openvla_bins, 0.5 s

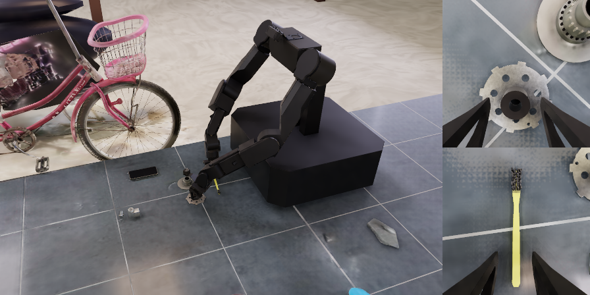R -30 152 2037, 9 98 16, -98 12 -17, 39. L -119 225 1924, -34 67 66, 46 -49 74, 60. Camera 1299, 0 -83 -56

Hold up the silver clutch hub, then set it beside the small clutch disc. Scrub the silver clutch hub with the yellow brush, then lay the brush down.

121 60 123 127 128 128 101 144 95 70 128 127 131 155
